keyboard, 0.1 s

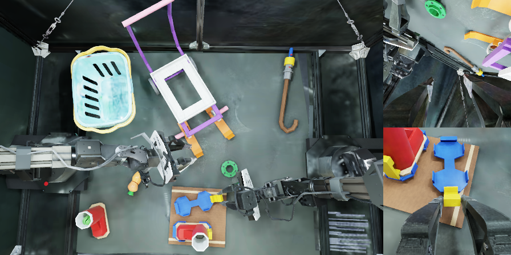R 87 817 -113, -84 50 -21, -25 -1 97, 22. L -14 700 27, 80 60 4, -39 45 80, 37. Camera 866, -1 99 15, 100 1 0

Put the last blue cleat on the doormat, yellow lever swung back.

R> x22 L> d1 f5 k2 q3 j1 z5
